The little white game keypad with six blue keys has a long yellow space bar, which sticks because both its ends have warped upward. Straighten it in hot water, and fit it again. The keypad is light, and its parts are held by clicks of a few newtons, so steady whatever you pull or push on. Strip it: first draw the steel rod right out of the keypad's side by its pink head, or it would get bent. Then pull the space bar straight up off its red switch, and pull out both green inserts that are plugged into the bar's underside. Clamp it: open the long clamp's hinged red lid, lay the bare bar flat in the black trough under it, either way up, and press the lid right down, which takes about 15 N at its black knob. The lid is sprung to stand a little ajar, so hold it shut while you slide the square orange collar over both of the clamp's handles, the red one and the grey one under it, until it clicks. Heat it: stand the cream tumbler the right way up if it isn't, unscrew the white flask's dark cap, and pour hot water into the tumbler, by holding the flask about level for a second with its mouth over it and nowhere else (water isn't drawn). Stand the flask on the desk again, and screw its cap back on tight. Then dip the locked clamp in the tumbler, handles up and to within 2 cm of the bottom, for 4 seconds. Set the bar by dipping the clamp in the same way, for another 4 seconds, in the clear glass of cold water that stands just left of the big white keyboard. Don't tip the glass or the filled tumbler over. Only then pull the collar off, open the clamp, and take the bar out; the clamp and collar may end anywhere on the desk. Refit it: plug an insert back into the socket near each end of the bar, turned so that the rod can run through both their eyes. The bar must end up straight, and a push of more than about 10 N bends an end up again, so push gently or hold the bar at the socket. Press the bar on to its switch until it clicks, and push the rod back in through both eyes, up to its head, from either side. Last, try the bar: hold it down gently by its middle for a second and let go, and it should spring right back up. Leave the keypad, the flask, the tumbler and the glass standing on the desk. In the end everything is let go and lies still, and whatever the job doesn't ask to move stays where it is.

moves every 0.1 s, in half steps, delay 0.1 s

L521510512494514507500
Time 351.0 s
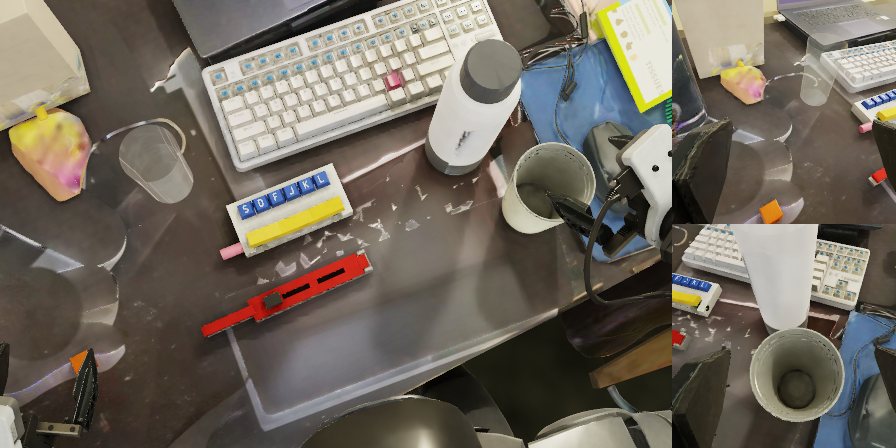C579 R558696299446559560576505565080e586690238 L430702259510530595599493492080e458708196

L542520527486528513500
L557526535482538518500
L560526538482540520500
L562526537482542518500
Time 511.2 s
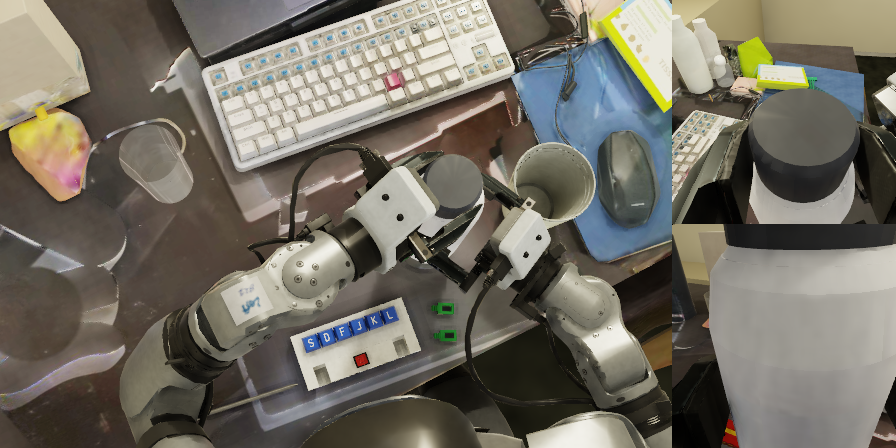C579 R522702294422503563563501578072e576700222 L527684293580526554556501417053e458692249

R499500496499470502490 L506502495499528502490
R498500493499466502490 L506502493499534502490
R498500493498462501490 L506502495500536500490
R498500491498458501490 L506502493498540499490
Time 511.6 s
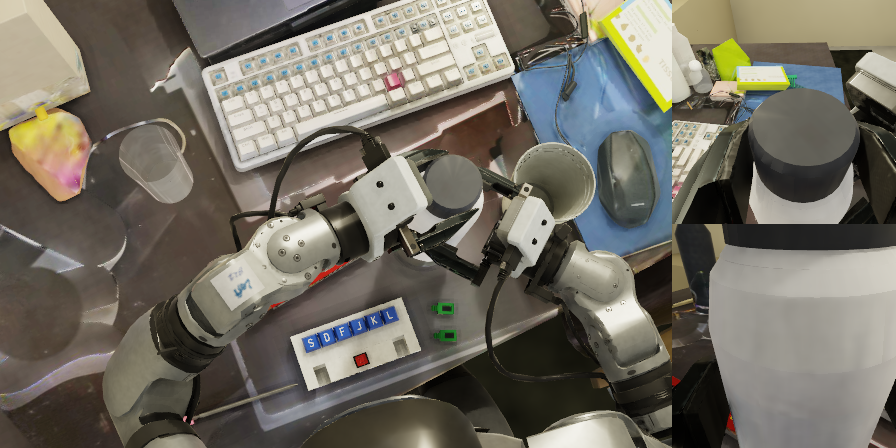C579 R521702293412503547547500588072e578699228 L527684293588526540541501409053e455688250

R498500491498456501490 L504502495500540500490
R498500491499456504490 L504502493500542500490
R500500492499456504490 L504502495500540500490
R502498492499458504490 L502504494498540501490
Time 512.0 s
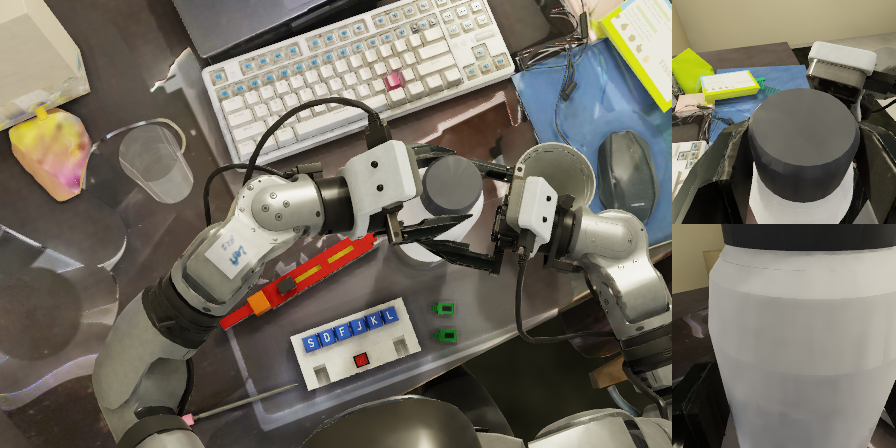C579 R521702292403503523523500597072e579698237 L527684292595526517518501402053e455684252

R502500492499460502490 L504504495498538501490
R502500494498464501490 L504502495498534499490
R502498494499466502490 L501502496498532499490
R500498494499470504490 L501502496498528499490
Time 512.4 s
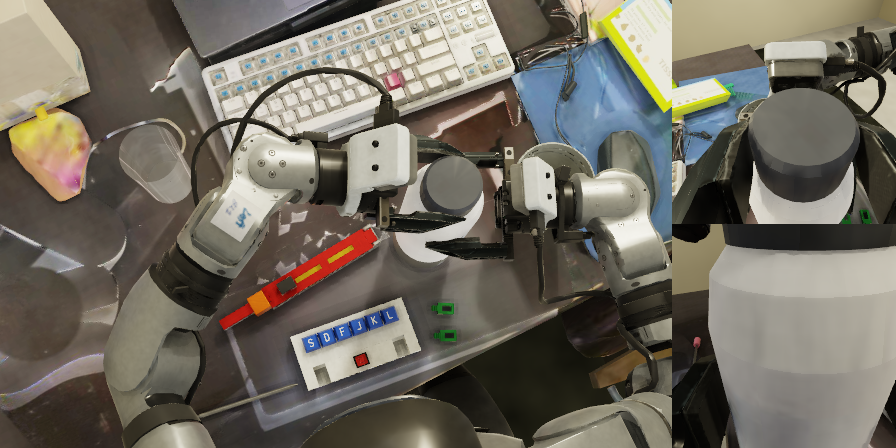C579 R521702291400503499499501600072e577697246 L527684291597525496496501400053e458681255

R500498494499474504490 L501502496498524501490
R500498494499484504490 L501502496499514502490
R499498496499492502490e501492511 L501502496499508502490
R497498495e503494505 L504502495
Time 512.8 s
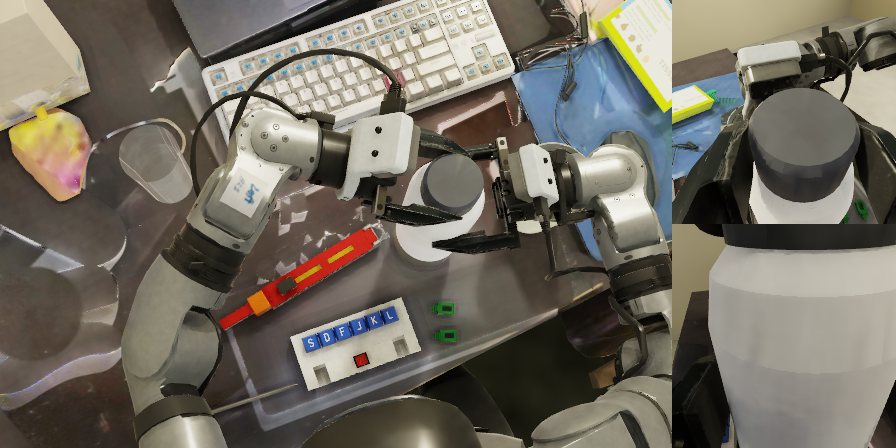C579 R521702291401503488488501599073e575696251 L528684291596525486485501401053e462679257

R497498495 L502502494
R497498495 L502502494
R497498495 L504502493
R497498495 L504502493
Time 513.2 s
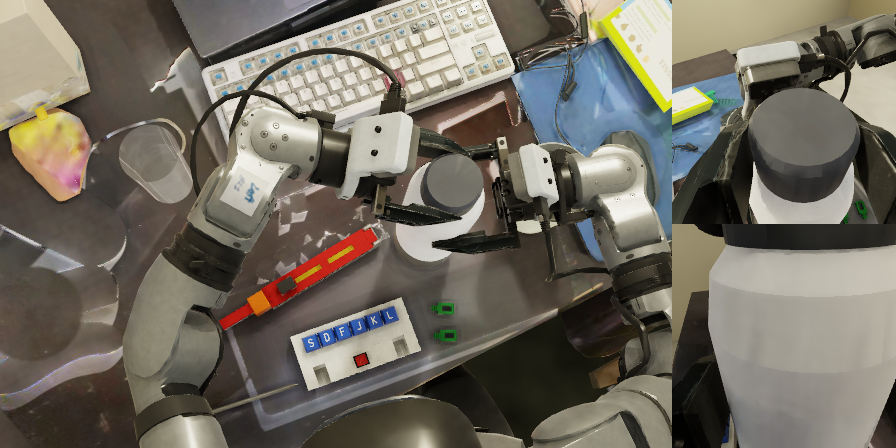C579 R521702291401503488488501599073e576695251 L528684291596525485484501401053e462679257

R497496495 L504502495
R497498495 L504500495499502502520
R497496495 L504502495498502501520
R499496498 L503498497498502499515
R501498504 L503492497
